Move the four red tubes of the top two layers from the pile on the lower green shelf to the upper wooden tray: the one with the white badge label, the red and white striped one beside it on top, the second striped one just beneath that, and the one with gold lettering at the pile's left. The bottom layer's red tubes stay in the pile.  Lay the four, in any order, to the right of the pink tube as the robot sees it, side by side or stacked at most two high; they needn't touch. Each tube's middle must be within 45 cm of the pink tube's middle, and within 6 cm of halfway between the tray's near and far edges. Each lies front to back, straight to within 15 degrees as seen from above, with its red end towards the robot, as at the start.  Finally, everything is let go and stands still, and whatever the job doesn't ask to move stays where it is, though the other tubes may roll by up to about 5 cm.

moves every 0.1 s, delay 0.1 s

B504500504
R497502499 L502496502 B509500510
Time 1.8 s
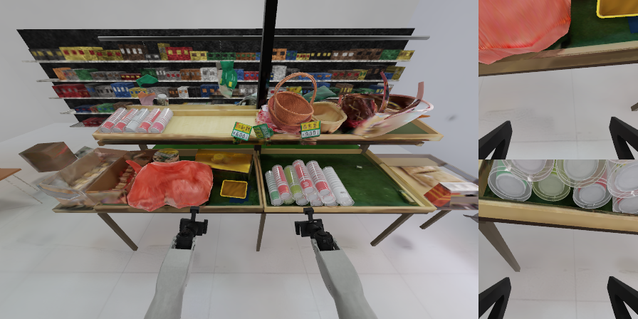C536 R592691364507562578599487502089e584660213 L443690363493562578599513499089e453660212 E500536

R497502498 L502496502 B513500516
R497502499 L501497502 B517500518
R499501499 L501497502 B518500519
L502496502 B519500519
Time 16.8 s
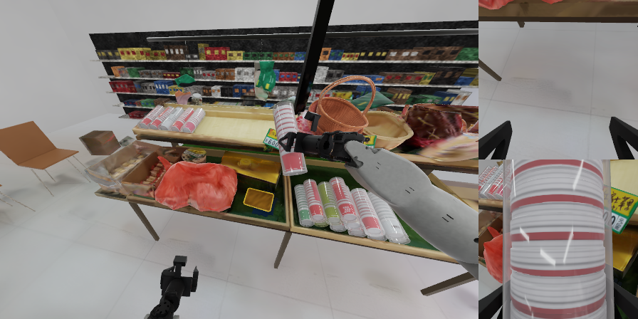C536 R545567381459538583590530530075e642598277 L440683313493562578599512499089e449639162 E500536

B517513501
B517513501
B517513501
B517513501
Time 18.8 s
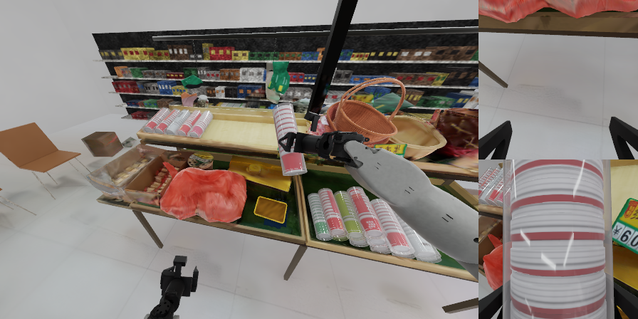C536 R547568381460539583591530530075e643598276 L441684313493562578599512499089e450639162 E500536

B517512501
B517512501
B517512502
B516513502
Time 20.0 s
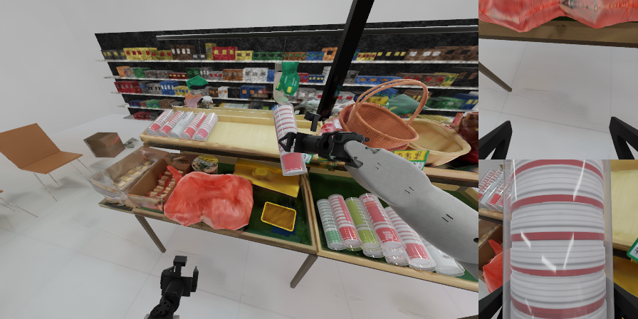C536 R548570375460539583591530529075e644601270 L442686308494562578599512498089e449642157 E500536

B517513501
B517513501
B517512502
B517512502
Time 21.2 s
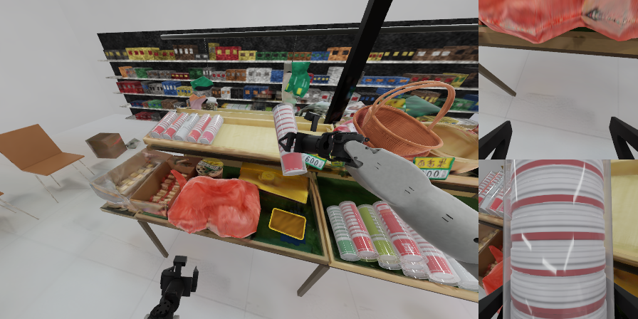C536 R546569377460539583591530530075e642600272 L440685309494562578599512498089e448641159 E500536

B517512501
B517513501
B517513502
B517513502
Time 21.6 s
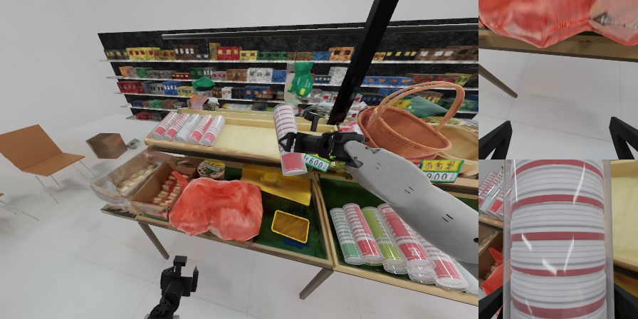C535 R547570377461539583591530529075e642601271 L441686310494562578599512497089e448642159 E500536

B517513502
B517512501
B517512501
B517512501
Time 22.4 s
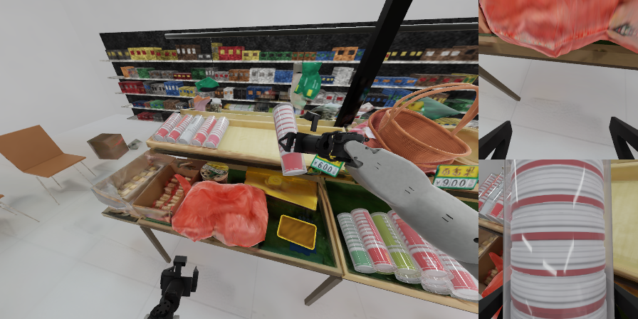C536 R544570379459539583590530531075e641600274 L438686310493562578599512499089e448642159 E500536

B516512501
B517512501
B517512501
B517512502
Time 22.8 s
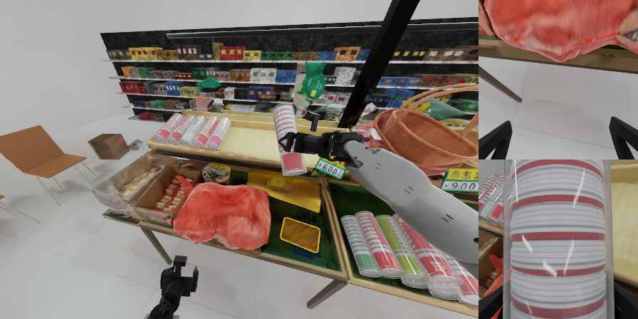C536 R550565374460539583591530530075e646595269 L444681306494562578599512498089e452636156 E500536

B517513502
B517513502
B517513501
B517513501
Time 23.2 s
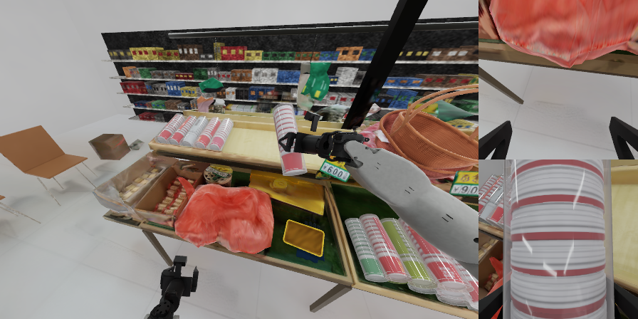C536 R544569375460539583591530530075e640599270 L438685307493562578599512498089e447641156 E500536

B517512502
B517512501
B517512501
B517512502
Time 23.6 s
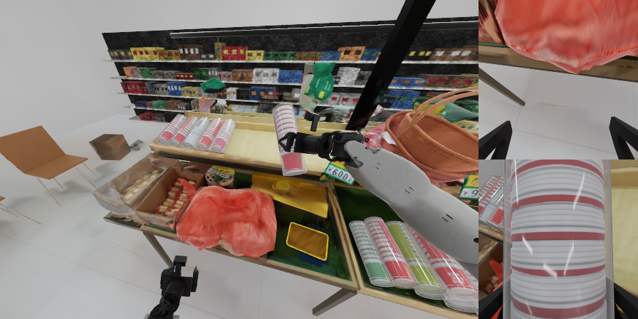C536 R546567374460539583591530530075e642598269 L440683306494562578599512498089e449639156 E500536

B517513502
B517513502
B517513501
B517513501
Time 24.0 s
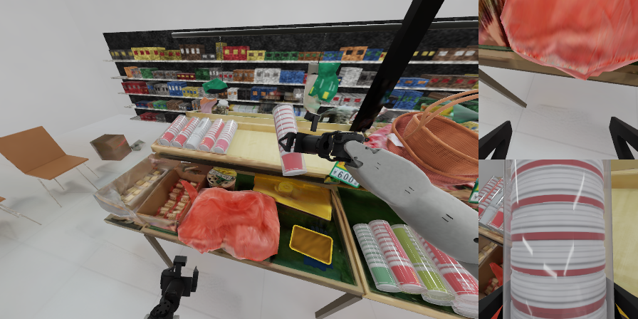C535 R547566378459539583590530530075e643596274 L441682310493562578599512499089e450638159 E500536

B513509501
B508506501
B505503501
hold
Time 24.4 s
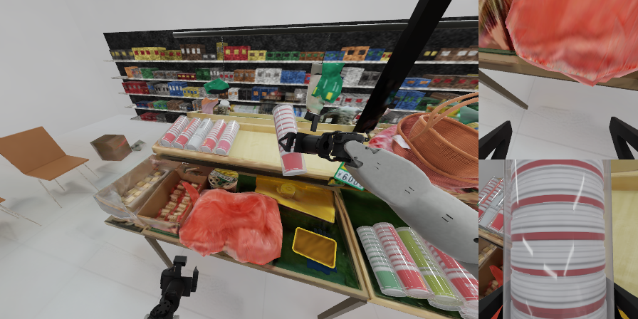C536 R546570376459539583590530531075e642601271 L440686307493562578599512499089e450642157 E500536

hold
hold
hold
E360533
E360533
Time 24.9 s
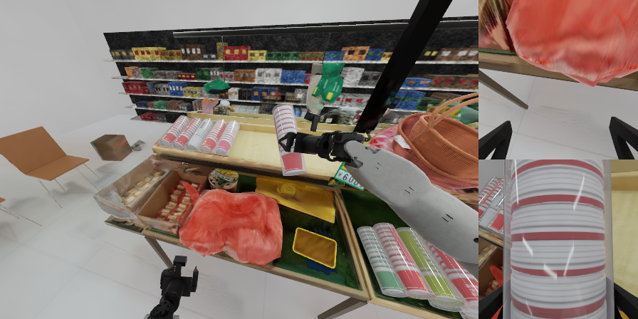C536 R546570376459539583590530531075e643601271 L440686307493562578599512499089e450642157 E496536

E392515
E463499
hold
hold
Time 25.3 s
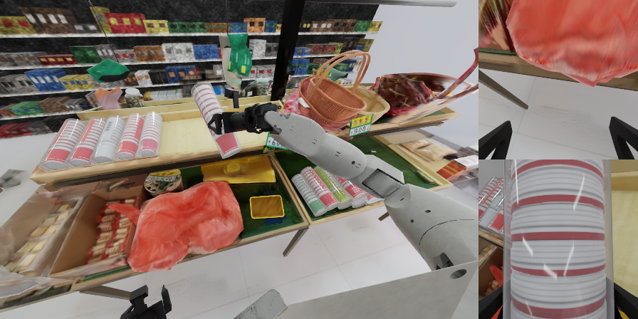C543 R478569373426539555566530569075e610600326 L416685264458562566588512545089e495641134 E472542

R489503501496502498490
R478506502493503496490
R465506503491504496490
R460506503490504496490e458485520
R466503502492503497490e478463524
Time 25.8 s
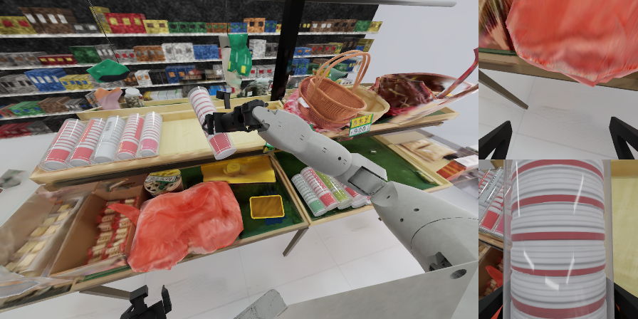C543 R468574375432549554572533561075e601598330 L416685264458562566588512545089e495641134 E472542

R468500507493504497490e486444529
R469499518493508496490e484431531
R463502522491509495490e475423531
R469502517493507495490e478434525
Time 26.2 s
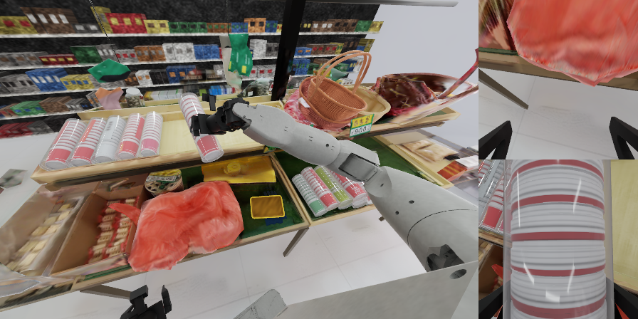C543 R459576375434556551574536556075e594587337 L416685264458562566588512545089e495641134 E472542

R464505521492508495490e469439523
R459505526492509495490e460444520
R453505528492509496490e450450517
R463501523494507497490e460462512
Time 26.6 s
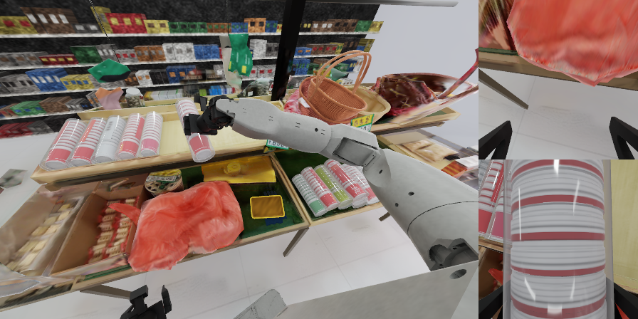C543 R452580378440562550579537550075e588576341 L416685264458562566588512545089e495641134 E472542

R464500523496506498490e459476507
R466497523498504499490
R468501523498503500490
R480505512
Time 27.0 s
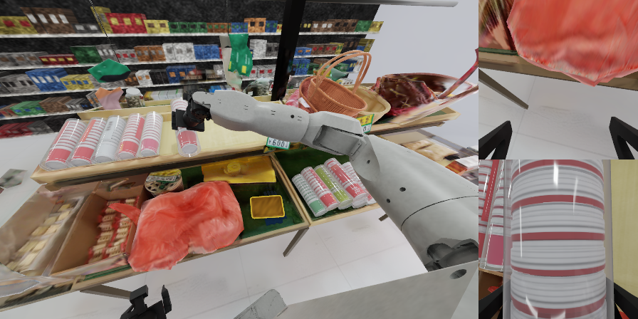C543 R439581388445566551583537541075e574568344 L416685264458562566588512545089e495641134 E472542

R481507514498501499490
R478506519498501499490
R475507531498503499490
R481503515e472508495
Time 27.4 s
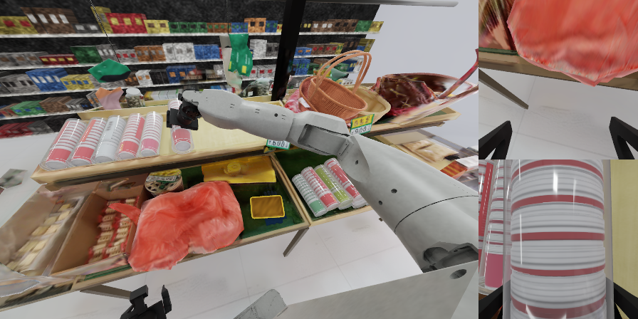C543 R431585398448569550585538536075e562569343 L416685264458562566588512545089e495641134 E472542

R480503512499500499490e471510493
R477509517498501499490
R475517528497503498490
R484512515
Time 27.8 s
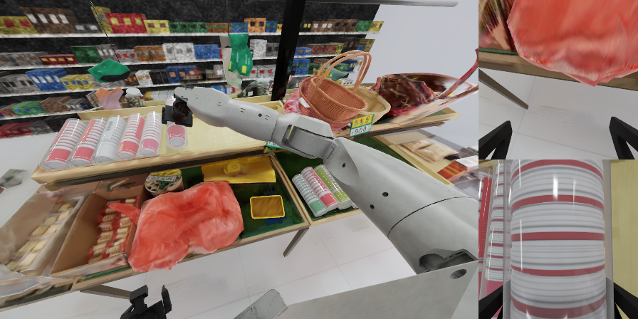C543 R424586404449570550586538535075e552570341 L416685264458562566588512545089e495641134 E472542

R486510513499501499490e475507491
R484511514499501500490e473509490
R489521522499504499490
R493522508498501498490
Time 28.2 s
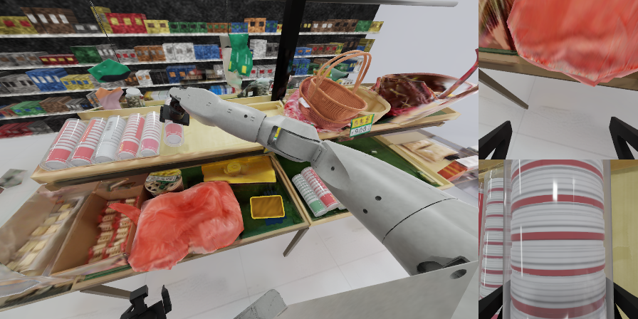C543 R419589412451570551587539531075e542571338 L416685264458562566588512545089e495641134 E472542

R494519500499499498490
R496515500500500498490
R498514503
R499515502499500497490e491509494
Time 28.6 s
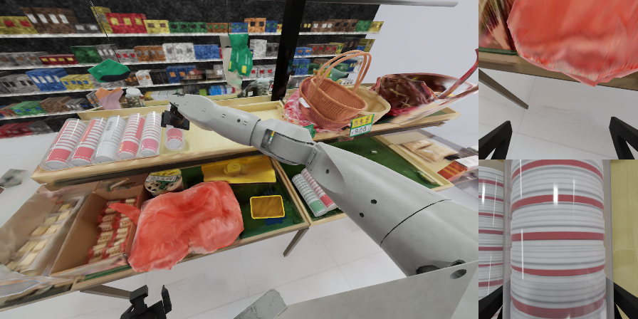C543 R417596414453572551588536530075e538573336 L416685264458562566588512545089e495641134 E472542

R500513501e492509495
R499510498
R498510497500500499490
R499509499
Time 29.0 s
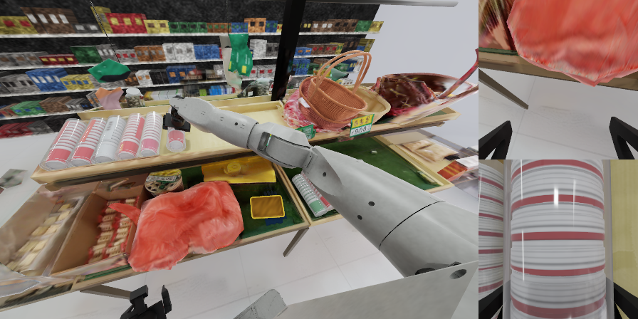C543 R417599415455573551589535529075e535575335 L416685264458562566588512545089e495641134 E472542

R499510499500500498490
R499512499
R499509499
R499506498
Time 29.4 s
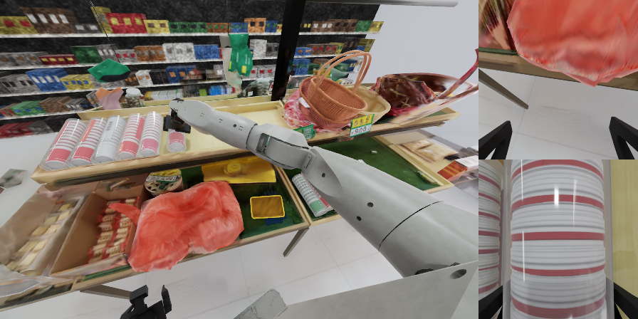C543 R417602415456574551590534529075e535575334 L416685264458562566588512545089e495641134 E472542

R499504498
R499503499
R499502499
R499502498
R500502499
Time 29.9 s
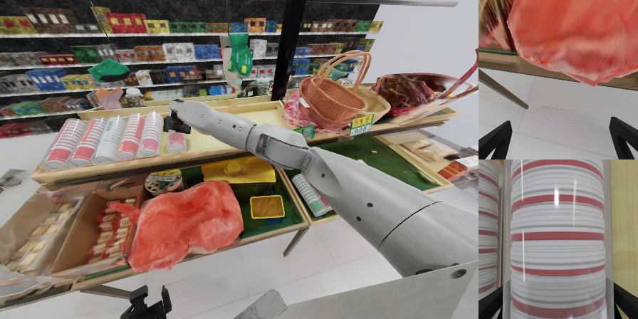C543 R417603415456574551590533529075e534575334 L416685264458562566588512545089e495641134 E472542

hold
hold
hold
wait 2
R500500500500500500515
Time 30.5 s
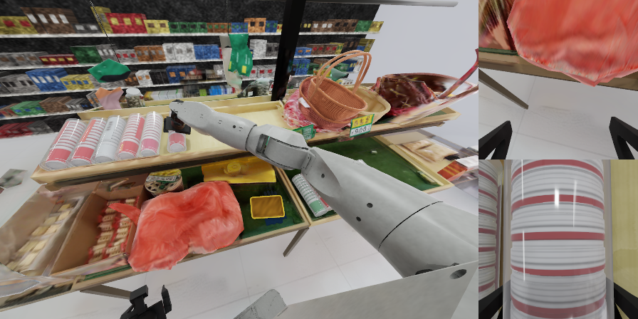C543 R417603415456574551590533529075e534576334 L416685264458562566588512545089e495641134 E472542

R500499499500500500515
R500499500500500500512
hold
R502504501
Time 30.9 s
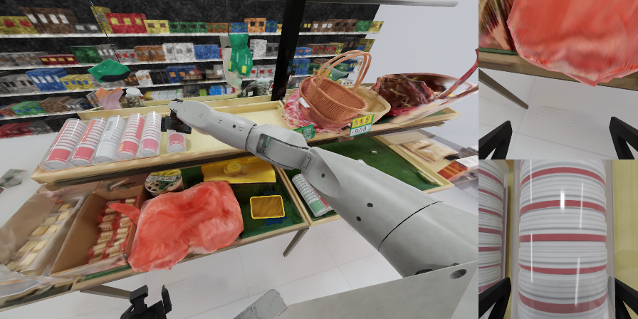C543 R416602414455573551589534530089e534575334 L416685264458562566588512545089e495641134 E472542

R502504500
R501503500
R501502500
hold
R507494495
R513486490
R519474483501499502500
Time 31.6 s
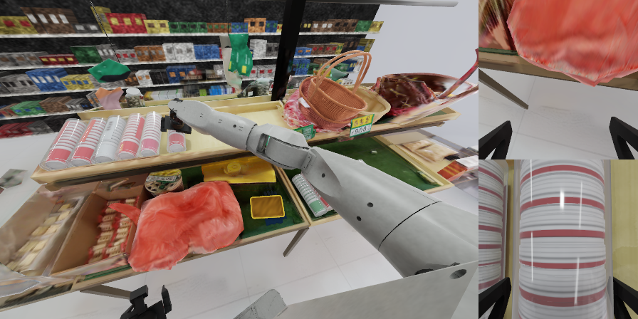C543 R417600412456574551590533530089e536575335 L416685264458562566588512545089e495641134 E472542

R527468482503499503500
R530477478503497502500
R531489476503496501500
R530497475503496501500
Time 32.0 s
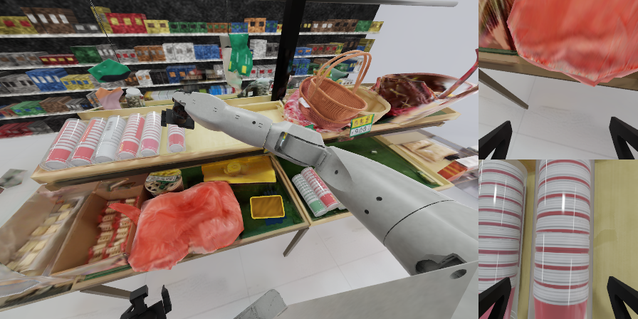C543 R425588404451570552587535534089e550576339 L416685264458562566588512545089e495641134 E472542

R521501483502497500500
R522500484501497500500
R525496481502497501500
R526494470502495501500
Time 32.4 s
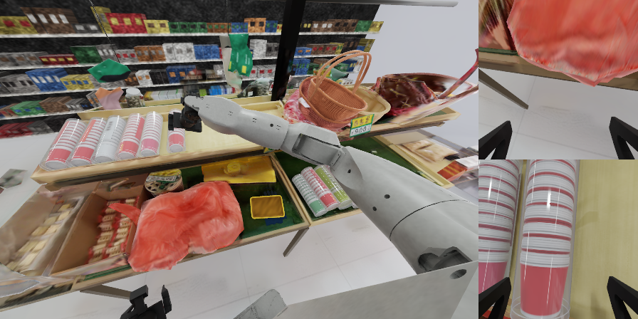C543 R434589396449569551586535539089e563577341 L416685264458562566588512545089e495641134 E472542

R522496485502497500500
R524495488
R528496485502499500500
R529494474502497501500
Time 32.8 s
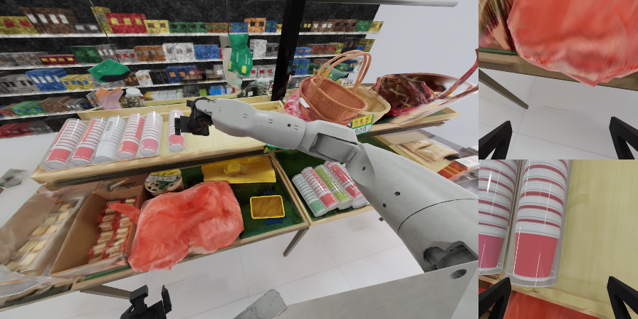C543 R444589386447568550584534543089e578575342 L416685264458562566588512545089e495641134 E472542

R523496486
R526500490
R530503487
R533502478
